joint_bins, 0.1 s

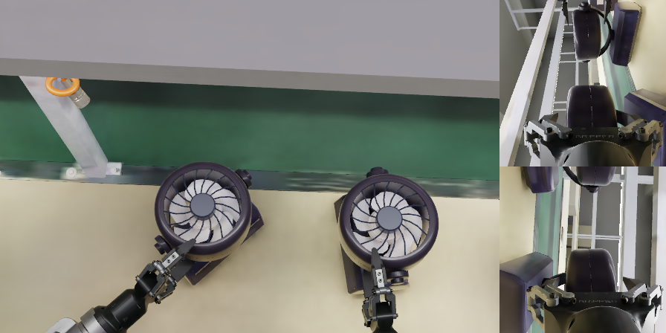R joints -108 66 20 116 -80 -10 19, 392 -201 153, 99 16 0, -1 6 100, 101. L joints 100 -60 -23 -110 78 -23 -19, 391 78 157, 71 -70 0, 2 2 -100, 101. Camera 157 -19 1151, 36 2 -93, 5 -100 0

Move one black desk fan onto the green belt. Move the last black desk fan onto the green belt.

131 128 127 127 128 128 126 245 125 127 129 129 128 128 130 245
